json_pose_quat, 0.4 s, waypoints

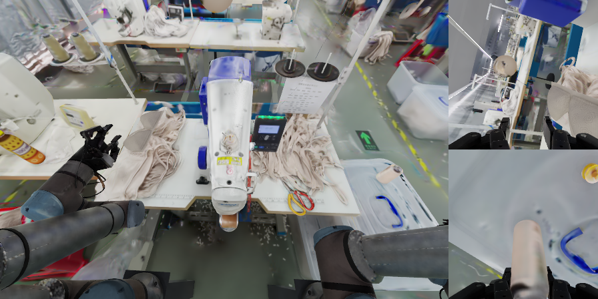R 233 -795 -14, 44 -39 -81, 64 76 -2, 41. L 483 438 288, 98 -3 -19, -19 -20 -96, 44. Camera 77 -1 754, 59 5 -81, 4 -100 -3
{"right": {"position": [0.233, -0.795, -0.014], "rotation": [0.287, 0.324, 0.894, -0.114], "gripper": 0.041}, "left": {"position": [0.483, 0.438, 0.288], "rotation": [0.393, -0.591, 0.496, -0.501], "gripper": 0.044}}

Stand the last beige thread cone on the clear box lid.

{"right": {"position": [0.233, -0.795, -0.011], "rotation": [0.288, 0.324, 0.894, -0.115], "gripper": 0.066}, "left": {"rotation": [0.392, -0.591, 0.496, -0.500]}}
